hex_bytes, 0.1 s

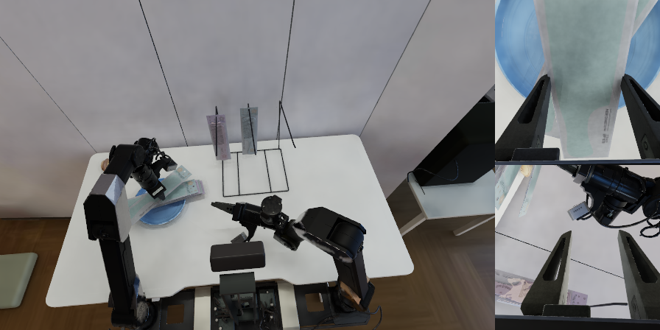R -105 731 347, -96 0 29, -13 -88 -45, 40. L -334 813 435, 0 100 7, 71 5 -70, 61. Camera 903, -1 83 56, 100 2 0

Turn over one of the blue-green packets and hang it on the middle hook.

80080080080080080096381B82D7A881584F68FCD1
